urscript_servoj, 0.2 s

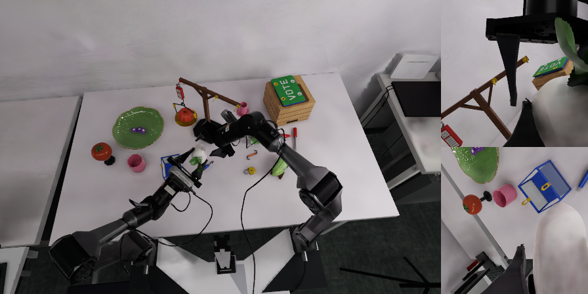R joints 36 96 -95 30 62 66, 285 37 279, 14 65 -75, -53 -59 -61, 68. L joints -42 63 -19 1 -48 35, 245 66 278, 72 -69 12, -52 -64 -57, 53. Camera -148 1 1034, 49 -1 -87, -7 -100 -3
servoj([0.6260, 1.6714, -1.6545, 0.5159, 1.0894, 1.1569]) # right
rq_move(80) # right
servoj([-0.7248, 1.1016, -0.3252, 0.0116, -0.8333, 0.6106]) # left
rq_move(118) # left

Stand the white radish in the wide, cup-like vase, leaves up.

servoj([0.6225, 1.6624, -1.6551, 0.5099, 1.1052, 1.1582]) # right
servoj([-0.7248, 1.1016, -0.3251, 0.0116, -0.8333, 0.6138]) # left
rq_move(222) # left
